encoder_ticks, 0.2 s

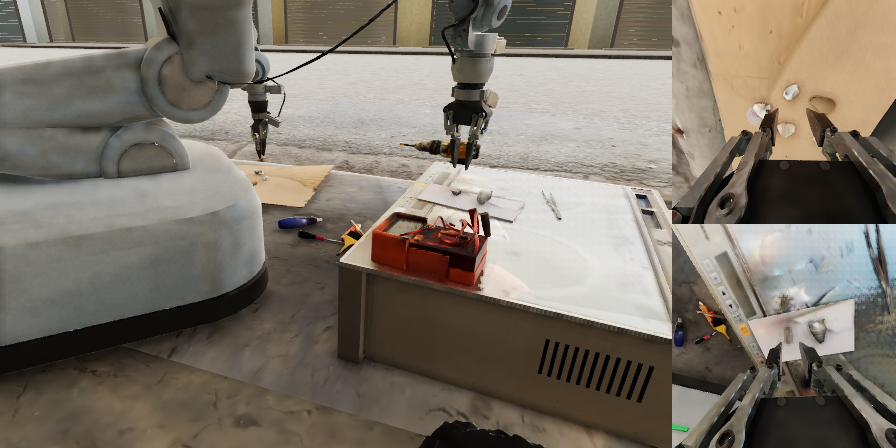R joints 49 47 -120 100 132 -39 21, 422 -276 262, 0 0 -100, 34 -94 0, 25. L joints -31 -19 133 -79 -70 15 17, 259 567 104, 0 1 -100, -58 -82 0, 39. Camera -196 -961 512, 40 82 -40, 90 -44 0
2603,2583,687,3181,3552,1601,2283,25,1697,1830,3560,1153,1246,2223,2246,39

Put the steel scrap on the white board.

2631,2588,669,3193,3563,1601,2278,26,1697,1830,3560,1153,1246,2223,2246,40
